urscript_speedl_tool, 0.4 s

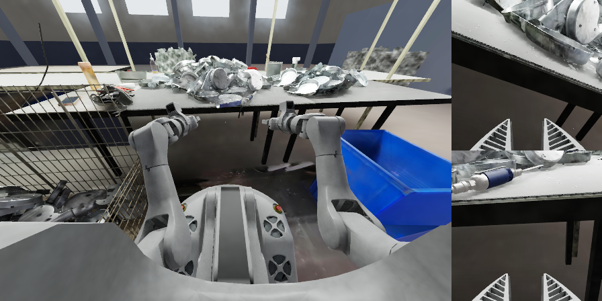R 237 338 744, -19 37 91, 98 8 17, 31. L -166 318 711, 11 30 95, 91 -42 3, 31. Base. Camera 276, 0 59 81, 100 -1 0

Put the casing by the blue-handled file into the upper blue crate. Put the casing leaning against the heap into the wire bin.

speedl(in_tool([0.196, -0.044, -0.077, 0.31, 0.10, -0.05]), a=5) # right
rq_move(186) # right
speedl(in_tool([0.160, 0.159, -0.114, -0.26, 0.05, -0.53]), a=5) # left
rq_move(186) # left
set_base([0.000, 0.000, 0.000])
